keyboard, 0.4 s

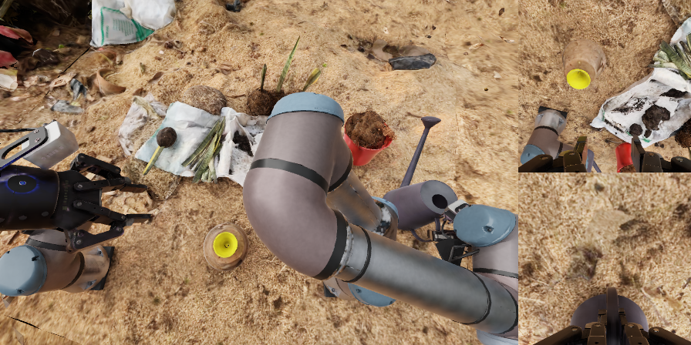R 514 643 63, 1 98 21, -100 0 6, 14. L -210 347 87, 53 83 16, -28 0 96, 48. Camera 788, -1 93 38, 100 1 0

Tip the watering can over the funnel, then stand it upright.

R> d1 r77 x14 L> x1
